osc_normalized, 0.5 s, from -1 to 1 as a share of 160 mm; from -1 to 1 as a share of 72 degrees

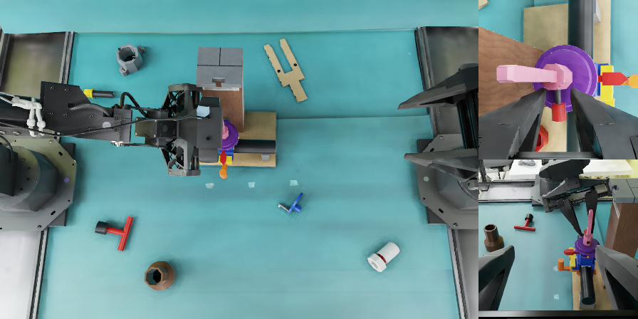R -1 -213 346, 1 99 -17, 100 -1 -1, 61. L 67 57 153, 23 -55 -80, -96 3 -29, 18. Camera -158 -3 784, 26 2 -96, 0 -100 -2

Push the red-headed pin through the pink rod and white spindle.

[0.000, 0.000, 0.000, 0.000, 0.000, 0.000, -0.79, 0.018, 0.089, 0.000, 0.001, 0.000, 0.007, 0.46]
